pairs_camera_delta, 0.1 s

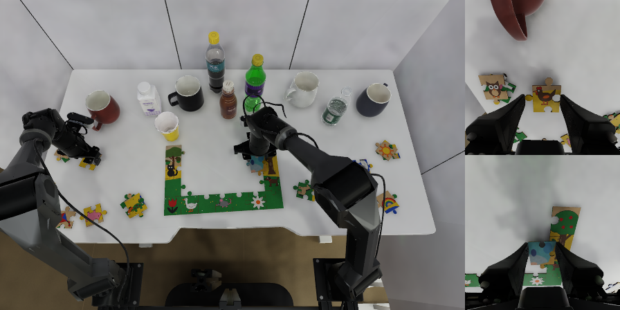R 77 5 889, 1 40 92, 99 -11 3, 48. L -448 8 880, 0 40 92, 95 29 -12, 63. Camera 850, 0 -40 -92

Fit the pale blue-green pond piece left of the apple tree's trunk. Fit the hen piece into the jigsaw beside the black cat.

R: position x=-8 y=+3 z=+10 rotation rx=+0.4 ry=+1.4 rz=+3.2 grip=-6 | L: grip=-6
